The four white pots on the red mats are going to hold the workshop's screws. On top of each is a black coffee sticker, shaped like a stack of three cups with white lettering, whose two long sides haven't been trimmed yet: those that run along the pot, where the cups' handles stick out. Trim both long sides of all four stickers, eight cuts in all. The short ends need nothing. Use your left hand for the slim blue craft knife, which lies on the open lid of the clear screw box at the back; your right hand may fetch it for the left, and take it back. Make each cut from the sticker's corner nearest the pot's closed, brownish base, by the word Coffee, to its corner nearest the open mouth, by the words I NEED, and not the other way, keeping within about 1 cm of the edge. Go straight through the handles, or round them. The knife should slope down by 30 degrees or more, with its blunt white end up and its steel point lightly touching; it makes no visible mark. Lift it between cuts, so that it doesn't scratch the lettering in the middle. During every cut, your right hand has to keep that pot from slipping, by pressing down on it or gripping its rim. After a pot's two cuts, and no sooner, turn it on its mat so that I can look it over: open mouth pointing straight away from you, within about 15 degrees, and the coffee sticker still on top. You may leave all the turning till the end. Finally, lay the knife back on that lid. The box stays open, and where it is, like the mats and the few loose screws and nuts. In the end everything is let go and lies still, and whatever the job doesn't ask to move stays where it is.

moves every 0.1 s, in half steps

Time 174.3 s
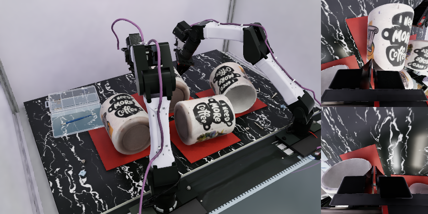C537 R519672543464590524592530524000 L489660496517577561589461525000

R538444502503500499500 L543550437467508489500
R549430472505498491500 L542538439469508494500
R562416449504498484500 L539526441470508500500
R556412451506498485500 L537518449476508503500
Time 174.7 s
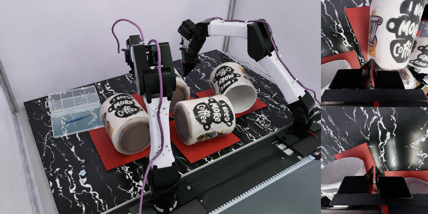C537 R528669543470592524594525521000 L490661491517582555589463527000

R549410440508496486500 L533506452478508506500
R546422425504492484500 L529496454482508508500
R549432406502490480500 L526488457484508509500
R534442425500490487500 L517490473489506508500
